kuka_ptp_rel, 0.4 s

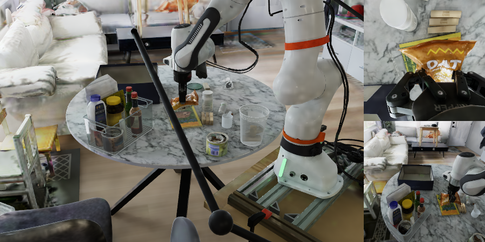R joints -10 16 10 -130 -12 150 -36, 549 -9 79, 5 -7 -100, -69 72 -8, 58. Camera -421 947 751, 62 -61 -49, -70 -71 -1

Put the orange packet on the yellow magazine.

PTP_REL {A1 -0.03, A2 0.16, A3 0.02, A4 0.13, A5 -0.08, A6 0.02, A7 0.08}
GRIP(57.3)
